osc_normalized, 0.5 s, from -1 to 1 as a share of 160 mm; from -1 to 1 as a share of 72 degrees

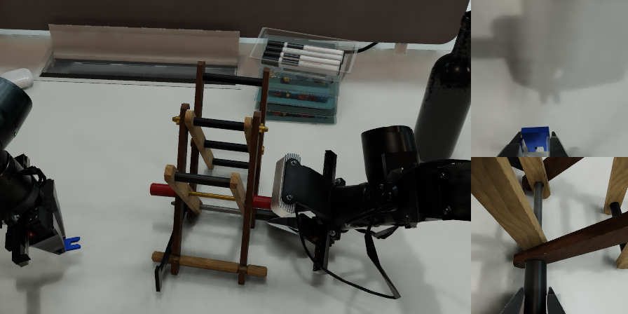R 487 -66 21, 25 81 -54, 94 -7 34, 16. L 391 213 55, 9 -28 -95, 94 34 -1, 17. Camera -28 -56 625, 72 7 -69, 10 -100 0

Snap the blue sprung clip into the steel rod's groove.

[0.000, 0.000, 0.000, 0.000, 0.000, 0.000, 1.00, 0.065, -0.078, 0.010, -0.040, -0.074, -0.267, 1.00]
